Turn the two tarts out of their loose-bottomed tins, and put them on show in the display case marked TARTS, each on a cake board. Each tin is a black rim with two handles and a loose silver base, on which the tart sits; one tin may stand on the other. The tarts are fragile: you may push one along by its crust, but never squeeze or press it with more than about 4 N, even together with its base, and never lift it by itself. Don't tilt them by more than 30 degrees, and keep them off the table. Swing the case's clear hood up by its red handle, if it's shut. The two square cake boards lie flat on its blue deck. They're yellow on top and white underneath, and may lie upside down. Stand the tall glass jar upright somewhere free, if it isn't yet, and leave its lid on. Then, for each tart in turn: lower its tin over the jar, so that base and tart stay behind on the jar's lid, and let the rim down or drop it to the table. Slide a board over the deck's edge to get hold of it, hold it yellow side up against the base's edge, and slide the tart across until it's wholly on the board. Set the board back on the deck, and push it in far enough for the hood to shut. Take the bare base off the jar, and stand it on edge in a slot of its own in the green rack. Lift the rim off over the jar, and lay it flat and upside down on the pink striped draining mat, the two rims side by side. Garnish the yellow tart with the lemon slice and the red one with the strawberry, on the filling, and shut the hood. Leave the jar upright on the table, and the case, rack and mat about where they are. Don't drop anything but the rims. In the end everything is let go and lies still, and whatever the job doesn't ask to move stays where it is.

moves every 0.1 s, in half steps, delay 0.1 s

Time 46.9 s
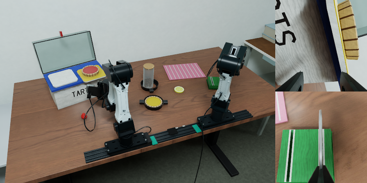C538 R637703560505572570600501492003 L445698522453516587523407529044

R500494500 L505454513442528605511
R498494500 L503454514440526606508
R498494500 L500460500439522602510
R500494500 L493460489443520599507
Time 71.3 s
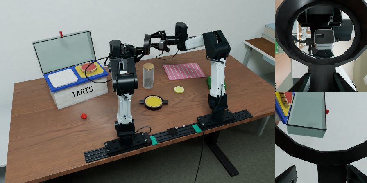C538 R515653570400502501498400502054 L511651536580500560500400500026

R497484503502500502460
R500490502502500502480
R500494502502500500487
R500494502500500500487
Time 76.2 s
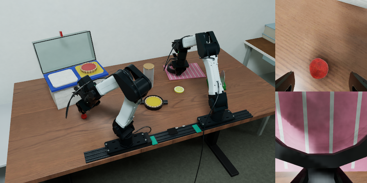C538 R569724587497599515599500516026 L430713488455579541567500574061

R497498507 L510522479494492493500
R497498507 L510522479494492493500
R499498506 L510522479494492493500
R497498507 L508522480494492493500
R499498506 L510522479494492493500
R499498506 L510522479494492493500
R499498506 L510522479494492493500
R499498506 L510522479494492493500
R499498506 L510522479494492493500
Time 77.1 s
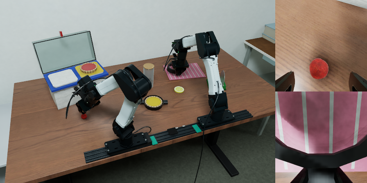C538 R569724587497599515599500516026 L430713487455579541567500574061

R499498504 L506518482495494495500
R499498504 L504512489495494497500
R499498504 L503506493
R499498504 L503506495
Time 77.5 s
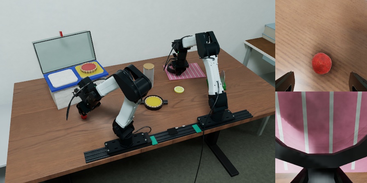C538 R569724587497599515599500516026 L430715486455581539566501575061

R499498504 L503506497
R499498504 L503506497
R499498504 L504506499
R499498504 L504506499
R499498504 L504506499
R499496504 L504506499
R498496502 L504506499
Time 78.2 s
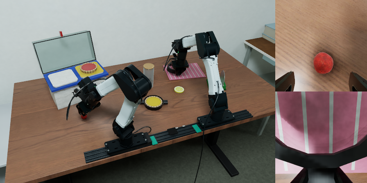C538 R569724588497599516599500516026 L430715485455581538565501576061

L504506499
L503504497
L503504497
hold
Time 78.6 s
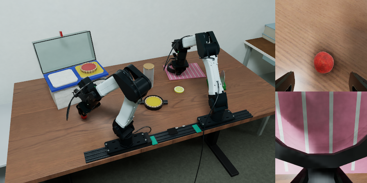C538 R569724588497599516599500515026 L430715485455581537564501577061

hold
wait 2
R510518500 L500518508502500498500
R520538498496498501490 L500534516501502496500
R523546491494498499490 L497552521501502494495
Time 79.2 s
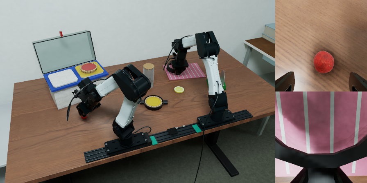C538 R568724590496598519599501515026 L430718485455581537564500577061

R522554479489498498490 L495560522501502496495
R520546479489498498490 L494552518
R519534483492498500490 L499544513
R511518485494498499524 L499526513
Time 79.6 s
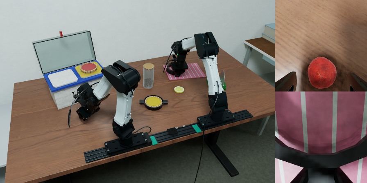C538 R568728589496598518599501516026 L428727487456582536563499577057

R507506486496500499524 L501516512502504502500
R507508484496500499515 L498506509503504503468
R509508486 L497502503501504504468
R513508487 L497498503500502502486
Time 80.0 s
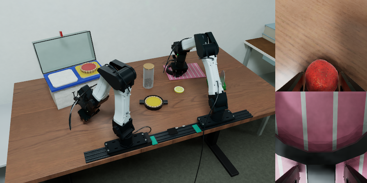C538 R568728590496598518599501516048 L428729488456582537564499577035

R513508487 L497498503
R508472490498498502500 L497498503
R504436491503496505500 L497498503
R501408459502478516505 L497498505500502502506
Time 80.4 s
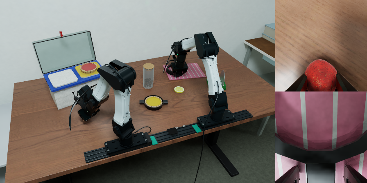C538 R569728588497599516599500516048 L428729488456582537564499577029

R496380435504462526505 L497498505
R479378400513440538508 L488458517506502507500
R471400381519424547506 L478416532511502512500
R461434357521420547500 L479368550513504513500
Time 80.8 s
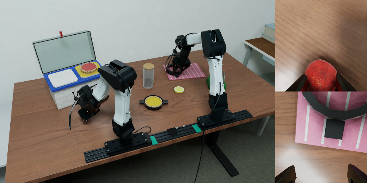C538 R566710576479596521592512538058 L429728487458584535563499577029

R453454340522420544500 L472328576516506517500
R453474328521426540500 L476312592518510516500
R453482328521430538500 L482314594516510515500
R449490323521428538500 L490328599512512509500
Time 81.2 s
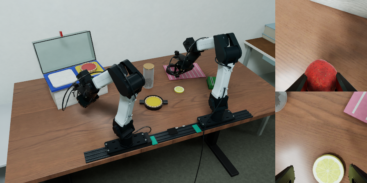C538 R561704553454586522570520569058 L428705497459582539567499574029

R451496322523428540500 L493340604510514508500
R456506325528422543500 L491354615508516506500
R459514327531418544500 L496368620505516505500
R468528349532420542500 L497378630507518505500
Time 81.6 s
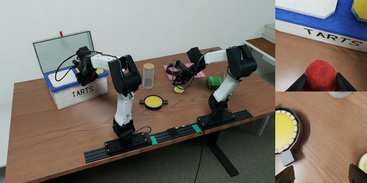C538 R555705528432572515537516592058 L428683514463582542574499567029

R475536370534426541500 L498386638508520506500
R477542415526440533500 L496424644505522505500
R477544444518452525500 L497460648503524503500
R480536476507470515500 L498496634501522504500
